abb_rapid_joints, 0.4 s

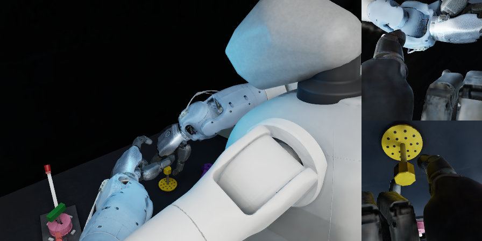R joints 83 -25 -11 89 -109 20 -15, 444 36 68, 3 1 -100, -86 -50 -4, 38, tips -56 -69 199, -52 -114 199, -27 -76 98, -7 -80 92, 11 -87 83. L joints 30 -80 36 121 -67 -19 13, 365 128 232, 9 -91 -40, 100 8 4, 75, tips -59 54 199, -59 142 200, -22 76 100, -3 78 94, 16 85 83. Camera -194 547 797, 63 -56 -55, -66 -75 0
T_ROB_R: MoveAbsJ [83.2,-24.8,-11.1,88.5,-109.0,20.0,-15.0], vmax, fine, tool0;
T_ROB_R: g_MoveTo 38.0;
T_ROB_R: Set_thumb [-55.8,-69.1,199.2];
T_ROB_R: Set_index [-51.6,-113.7,199.2];
T_ROB_R: Set_middle [-27.3,-75.6,98.0];
T_ROB_R: Set_ring [-7.1,-79.9,92.4];
T_ROB_R: Set_little [10.7,-87.2,83.3];
T_ROB_L: MoveAbsJ [29.8,-80.5,35.7,121.3,-66.9,-19.2,13.0], vmax, fine, tool0;
T_ROB_L: g_MoveTo 74.7;
T_ROB_L: Set_thumb [-59.0,54.4,199.5];
T_ROB_L: Set_index [-59.2,142.2,199.8];
T_ROB_L: Set_middle [-22.1,75.8,99.6];
T_ROB_L: Set_ring [-2.6,77.6,94.4];
T_ROB_L: Set_little [15.8,84.6,83.3];

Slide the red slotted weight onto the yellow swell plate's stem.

T_ROB_R: MoveAbsJ [86.8,-26.6,-8.6,92.9,-105.7,24.6,-15.7], vmax, fine, tool0;
T_ROB_R: g_MoveTo 75.6;
T_ROB_R: Set_thumb [-63.4,-50.4,200.4];
T_ROB_R: Set_index [-61.9,-135.0,201.4];
T_ROB_R: Set_middle [-27.2,-75.5,98.1];
T_ROB_R: Set_little [10.6,-87.3,83.2];
T_ROB_L: g_MoveTo 77.1;
T_ROB_L: Set_thumb [-58.8,55.0,199.5];
T_ROB_L: Set_index [-58.9,141.7,199.8];
T_ROB_L: Set_middle [-22.1,75.8,99.7];
T_ROB_L: Set_ring [-2.7,77.7,94.4];
T_ROB_L: Set_little [15.7,84.7,83.2];
